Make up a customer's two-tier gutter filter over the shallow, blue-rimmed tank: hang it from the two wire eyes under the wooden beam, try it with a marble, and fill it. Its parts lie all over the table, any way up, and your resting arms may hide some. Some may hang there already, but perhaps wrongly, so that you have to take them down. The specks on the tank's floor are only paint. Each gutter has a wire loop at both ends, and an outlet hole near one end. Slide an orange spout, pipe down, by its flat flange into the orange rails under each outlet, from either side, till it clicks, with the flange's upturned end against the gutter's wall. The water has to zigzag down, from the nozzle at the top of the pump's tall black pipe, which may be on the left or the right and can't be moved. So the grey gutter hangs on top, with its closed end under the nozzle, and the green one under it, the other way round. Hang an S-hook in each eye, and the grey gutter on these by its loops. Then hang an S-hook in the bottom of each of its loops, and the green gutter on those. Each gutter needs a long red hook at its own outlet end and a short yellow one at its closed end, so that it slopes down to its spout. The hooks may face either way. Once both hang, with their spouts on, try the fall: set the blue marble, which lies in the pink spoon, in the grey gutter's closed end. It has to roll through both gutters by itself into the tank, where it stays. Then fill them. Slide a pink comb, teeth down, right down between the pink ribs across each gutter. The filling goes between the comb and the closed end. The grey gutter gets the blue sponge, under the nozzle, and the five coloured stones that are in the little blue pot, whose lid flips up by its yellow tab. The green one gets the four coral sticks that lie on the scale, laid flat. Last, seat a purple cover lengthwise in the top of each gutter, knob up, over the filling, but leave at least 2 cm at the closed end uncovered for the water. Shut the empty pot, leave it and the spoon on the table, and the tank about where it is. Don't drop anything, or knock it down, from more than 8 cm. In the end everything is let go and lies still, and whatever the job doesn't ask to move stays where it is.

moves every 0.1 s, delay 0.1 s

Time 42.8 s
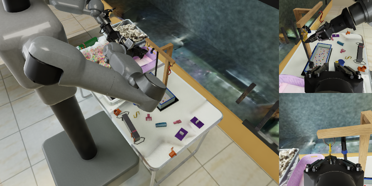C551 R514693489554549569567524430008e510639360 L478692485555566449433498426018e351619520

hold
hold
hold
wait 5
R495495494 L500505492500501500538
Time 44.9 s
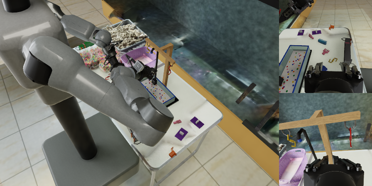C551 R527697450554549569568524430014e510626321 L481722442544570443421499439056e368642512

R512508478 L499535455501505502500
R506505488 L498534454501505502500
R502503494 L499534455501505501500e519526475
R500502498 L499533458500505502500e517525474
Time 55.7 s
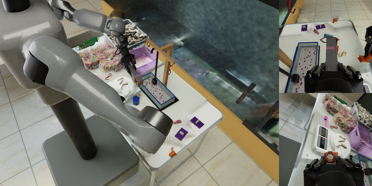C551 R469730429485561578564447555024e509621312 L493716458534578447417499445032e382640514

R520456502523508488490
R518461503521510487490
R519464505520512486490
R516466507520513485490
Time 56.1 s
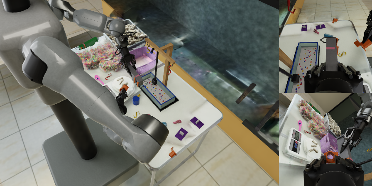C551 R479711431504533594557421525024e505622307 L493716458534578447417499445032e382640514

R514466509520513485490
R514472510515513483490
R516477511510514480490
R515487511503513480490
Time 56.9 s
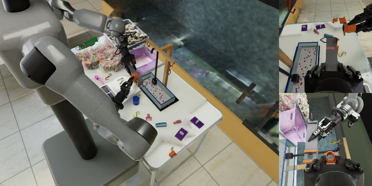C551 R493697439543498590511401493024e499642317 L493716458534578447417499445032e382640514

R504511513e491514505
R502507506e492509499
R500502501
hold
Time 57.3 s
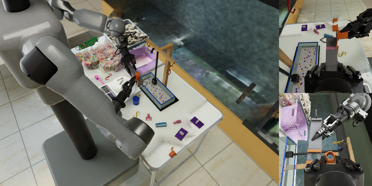C551 R495701443544498590508401494024e497646319 L493716458534578447417499445032e382640514

hold
hold
R498502502501500500490
R497505504502501500490
R498505504
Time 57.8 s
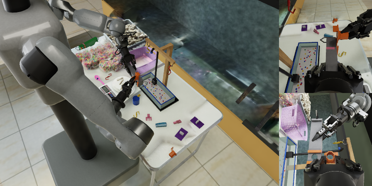C551 R495701443545497589508401493024e497646320 L493716458534578447417499445032e382640514

R498503502
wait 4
R501501499
R502503499
R502504499
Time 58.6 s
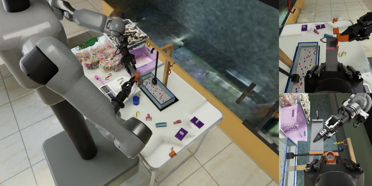C551 R494702444545497589508401492025e496648321 L493716458534578447417499445032e382640514

R501505500
R500505501e493505496
R499506501e492506495
R500507500
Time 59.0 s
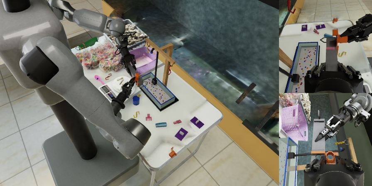C551 R495704444545496589508401492025e494649320 L493716458534578447417499445032e382640514

R500509500
R500506500
R500505500
R500506500
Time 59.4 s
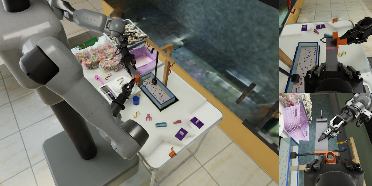C551 R494706444545496589508401492025e493651320 L493716458534578447417499445032e382640514

R500507500e492505496
R500507500e491506496
R501508500
R500507500
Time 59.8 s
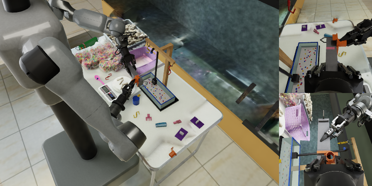C551 R494709444545496589508401492025e491653320 L493716458534578447417499445032e382640514

R500507500
R500508500
R500509500
R500509500e492505498
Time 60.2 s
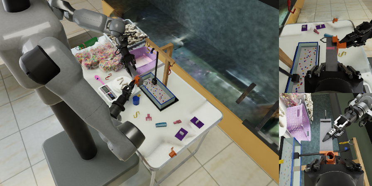C551 R494711444545496589508401491025e489654321 L493716458534578447417499445032e382640514

R501509500e491506497
R501508499
R501505499
R501502499
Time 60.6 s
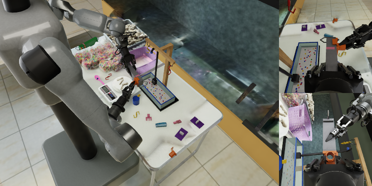C551 R494713445545496589508401491025e487656320 L493716458534578447417499445032e382640514

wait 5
R501501500500500500514
R501501500500500500509
R500501499499500499507
hold
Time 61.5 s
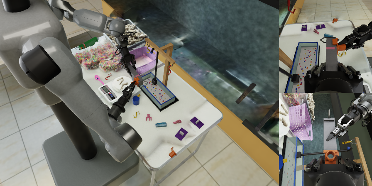C551 R495714444545497589508401492032e487656320 L493716458534578447417499445032e382640514

hold
R498498501
R498498501
hold
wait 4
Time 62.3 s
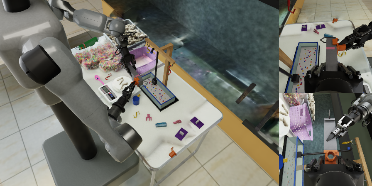C551 R494714444545497589508401492033e487656320 L493716458534578447417499445032e382640514

hold
R496500492
R492501484
R491500474
R493497469
R514483475 L505498500503501496490
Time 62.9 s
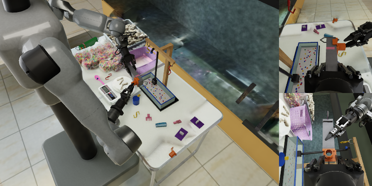C551 R492712438545496589507401492033e487653316 L493716458534578447417499445032e382640514

R533472482e512469472 L509497501506501491490
R546461488e515463473 L514493499510502484490
R549459488 L516492500514502479490
R549459488 L518489497515503476490
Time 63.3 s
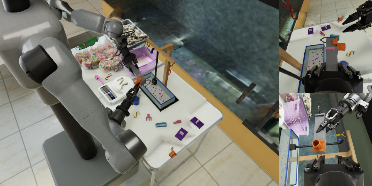C551 R503702432544497590509401493033e491642307 L499715460547577456418520447032e380640514

R549459488 L518489496515503476490
R549460488 L519489497515503476490
R548459489 L518490497515503476490
R547460489 L518491498516503475490
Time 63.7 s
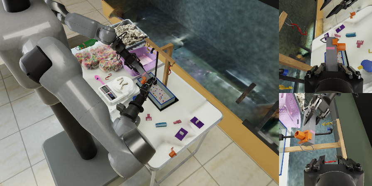C551 R521687428544497590509401493033e496628299 L508709460571564471430559459032e374642513

R545461489 L518492498516502476490e492515488
R539467490 L519492498515502476490e496517486
R533471492 L520491499515502476490
R524479494 L519494502515502477490
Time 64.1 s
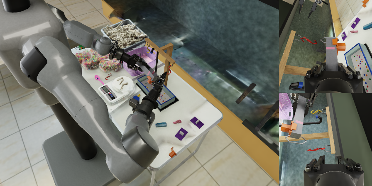C551 R536674424545497589508401493033e497616294 L517704459590539480457588479032e372647509

R517484496 L518496501514502479490
R509492498 L514498502512501483490
R504496500 L512499503510501486490
L509499503507501489490
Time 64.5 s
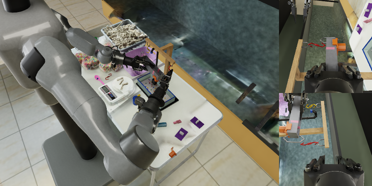C551 R541669423545497589507401493033e496612292 L524700459597515483485599498032e376652504

L507500503506500492490e504509491
L503501502503500496490
hold
L500500503
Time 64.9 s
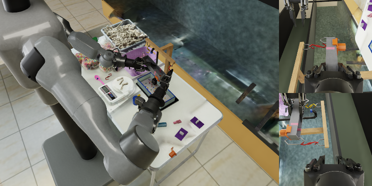C551 R542669423545497589508401493033e496612292 L527700459598507483494600504032e378655502

hold
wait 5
L504499503
L508498505501500499490
L510496506
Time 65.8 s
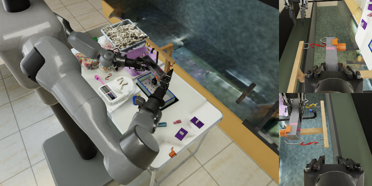C551 R542669423545497589508401492033e496612292 L527700460598507483494600504032e378655502

L510496505
L508498505
L508498504
L506500504
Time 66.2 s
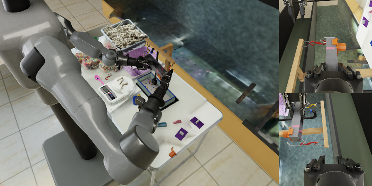C551 R542669423545497589508401492033e496612292 L530700462598506483495600505032e380655501

L506502503
L505504503
L505504503
L504504502
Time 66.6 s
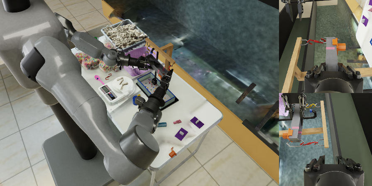C551 R542669423545497589508401492033e496612292 L532701463598506483495600505032e382656501

L504505502
L504505502
L503505502
L502502501
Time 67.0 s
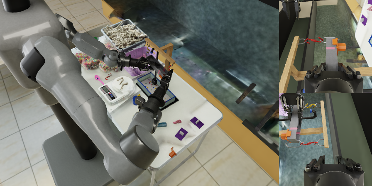C551 R542669423545497589508401492033e496612292 L533704464598506483495600505032e383656500

hold
hold
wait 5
L500500500500500500514
L500500500500500500513
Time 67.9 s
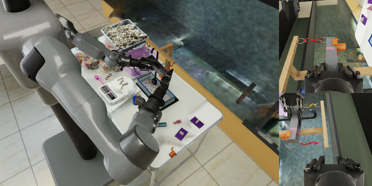C551 R542669423545497589508401492033e496612292 L533704464598506483495600505032e383657500

L500500500500500500511
hold
hold
hold
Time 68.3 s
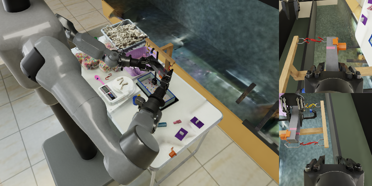C551 R542669423545497589508401492033e496612292 L533704464598506483495600505043e383656500

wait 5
L491500502
L482499504
L473500506
L471499505
L469500505501501501500
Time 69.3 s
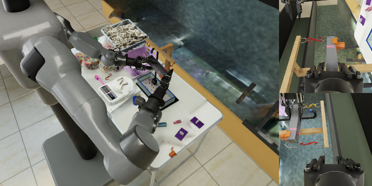C551 R542669423545497589508401492033e496612292 L528703466598506483495600505043e379655502

L467501506502501502500
L461510512508501507475
L456520515514502513475
L453525518517502517482
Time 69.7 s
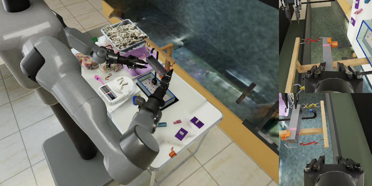C551 R542669423545497589508401492033e496612292 L512707471597515483487598514030e367648507

L454524518518503517495
L455523518518503517500e475473512
L455525520519503518500e477476509
L454525519518503518500
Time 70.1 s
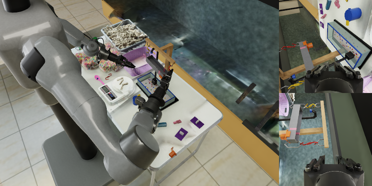C551 R542669423545497589508401492033e496612292 L493720480589544488464584540019e356636514

L453525519518503517500
L454525520519503517500
L454526519519503518500
L455525519518503518500
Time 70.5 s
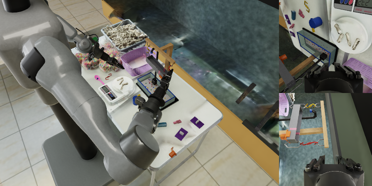C551 R542669423545497589508401492033e496612292 L473731489574568500447558561019e351629516

L454526520518502518500
L456525520518502517500
L457525518517503516500
L465521514514502514500e499509495
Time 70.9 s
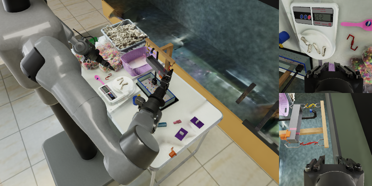C551 R542669423545497589508401492033e496612292 L454742498554582518438525575019e350627517

L471518512512502512500e500511495
L479513509509501508500
L484510507506500506500
L491506502503500503500
